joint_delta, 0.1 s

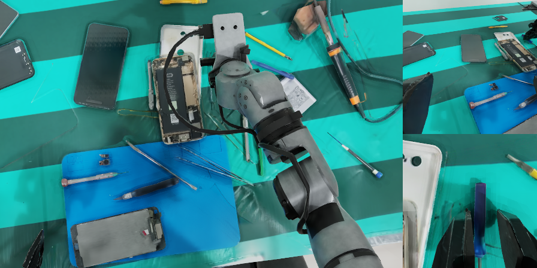R joints -67 -3 10 57 43 46 -31, 419 -63 12, 55 -1 -83, -3 -100 0, 20. L joints 16 19 74 -40 -23 47 -80, 166 272 180, 88 -40 -24, -40 -92 7, 80. Camera 148 17 859, 16 -2 -99, -14 -99 0

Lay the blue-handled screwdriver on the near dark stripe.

R504500503503497498502480
